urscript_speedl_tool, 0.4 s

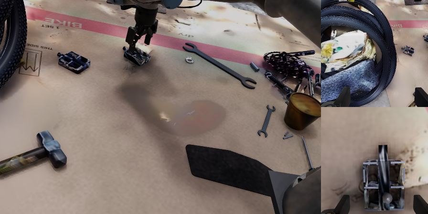R 52 647 1051, -1 100 1, 60 0 80, 88. L -483 -40 621, 2 88 48, 100 0 -4, 87. Camera 708, 14 66 74, 98 -20 0

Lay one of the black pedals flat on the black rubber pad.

speedl(in_tool([0.022, 0.012, 0.052, 0.00, 0.00, -0.03]), a=5) # right
rq_move(0) # right
speedl(in_tool([0.000, 0.000, 0.000, 0.00, 0.00, 0.00]), a=5) # left
rq_move(0) # left
